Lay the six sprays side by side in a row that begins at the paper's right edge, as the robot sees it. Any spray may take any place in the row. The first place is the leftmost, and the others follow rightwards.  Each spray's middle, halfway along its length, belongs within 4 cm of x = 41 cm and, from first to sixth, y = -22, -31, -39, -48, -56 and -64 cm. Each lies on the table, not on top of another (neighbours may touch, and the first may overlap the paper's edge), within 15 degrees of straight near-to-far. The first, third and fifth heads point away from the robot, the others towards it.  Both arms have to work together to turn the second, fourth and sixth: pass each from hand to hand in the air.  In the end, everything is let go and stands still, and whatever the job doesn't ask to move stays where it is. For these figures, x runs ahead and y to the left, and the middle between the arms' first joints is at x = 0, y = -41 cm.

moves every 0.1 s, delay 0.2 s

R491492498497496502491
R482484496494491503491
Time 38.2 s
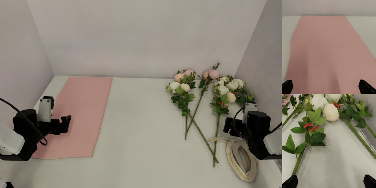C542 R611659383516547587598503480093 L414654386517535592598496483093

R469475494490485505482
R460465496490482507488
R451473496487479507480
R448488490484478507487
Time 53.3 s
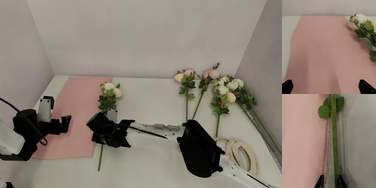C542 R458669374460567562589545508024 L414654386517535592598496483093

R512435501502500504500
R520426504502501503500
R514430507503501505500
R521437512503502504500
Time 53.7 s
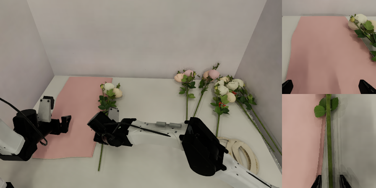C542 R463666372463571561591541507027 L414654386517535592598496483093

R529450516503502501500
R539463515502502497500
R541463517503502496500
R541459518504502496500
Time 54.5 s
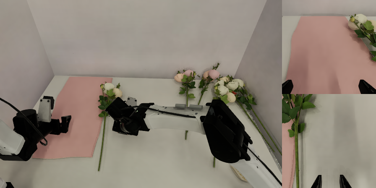C542 R486659378477576560595530499027 L414654386517535592598496483093

R540466516504501495500
R529464515505501497500
R532462517506501497500
R532462517506501496500
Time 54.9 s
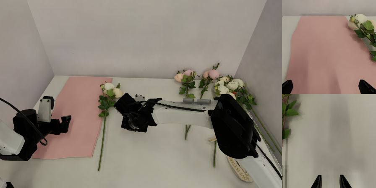C542 R496659381484579559597523497027 L414654386517535592598496483093

R540465517505502494500
R529465514505501497500
R533465516505501496500
R535466515505501496500
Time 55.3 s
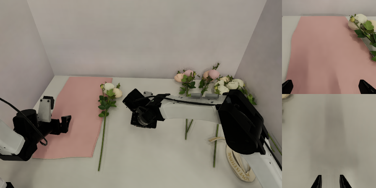C542 R507658385491580559599516494027 L414654386517535592598496483093

R541467515505501494500
R531467514505501496500
R532467515505501495500
R533468516505501495500
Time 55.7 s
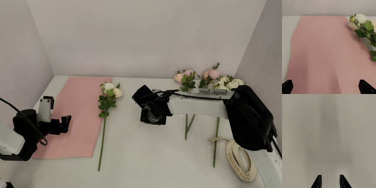C542 R518657388498581558599508491027 L414654386517535592598496483093

R541470516505501493500
R532469513505501495500
R535469515505501494500
R535470515505501494500
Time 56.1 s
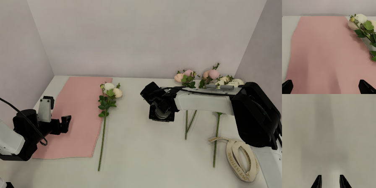C542 R529657391506582557599501489027 L414654386517535592598496483093

R541473516505501492500
R544479516505502491500
R543483517505502491500
R536485516505501492500
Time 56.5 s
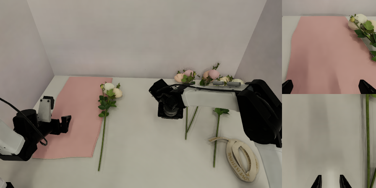C542 R540657394514581556599493486027 L414654386517535592598496483093

R525483515506500495500
R517482515507500497500
R512483514508500498500
R510484513507500498500
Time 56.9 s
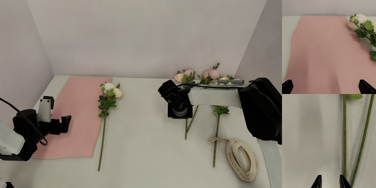C542 R551661396522581554597483484027 L414654386517535592598496483093

R509484513507500498500
R508485513507500499500
R508486512507500499500
R507489510506500499500
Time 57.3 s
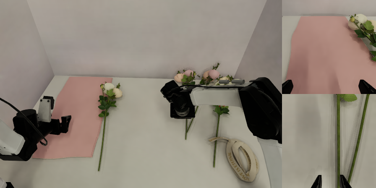C542 R554662397525580555597481484027 L414654386517535592598496483093

R507488511506500499500
R505487511506500499500
R503486510505500499500
R502486509505500500500
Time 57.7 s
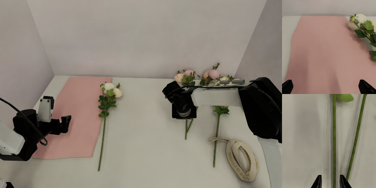C542 R556663398526579555596480483027 L414654386517535592598496483093

R500486509505499500500
R500486508505499500500
R500487508505499500500
R500487508505500500500
